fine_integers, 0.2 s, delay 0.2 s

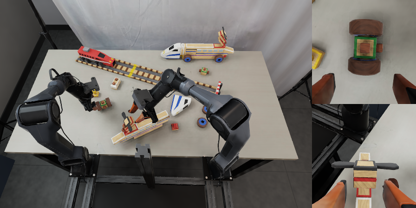R 159 60 199, -36 65 -67, 87 49 0, 46. L 291 299 78, 13 -22 -97, -88 -47 -1, 70. Camera -192 -49 903, 50 3 -86, 3 -100 -2
15904,5971,19854,-11986,-20429,-5367,4608,29070,29869,7836,25710,-15448,3352,7048

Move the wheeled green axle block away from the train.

15895,5968,19855,-11976,-20424,-5342,4514,29406,29755,7043,25277,-15810,3274,7204
